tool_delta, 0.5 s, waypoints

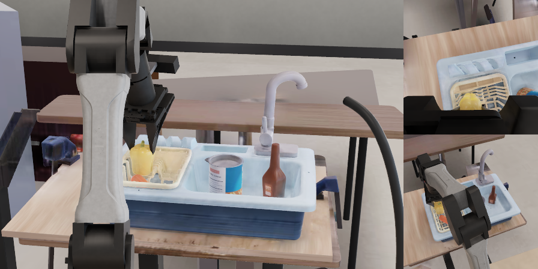R -117 430 1127, 14 93 35, 94 -1 -34, 40. Camera 540, 0 34 94, 100 0 0

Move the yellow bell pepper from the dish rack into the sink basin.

R521509444500500500495
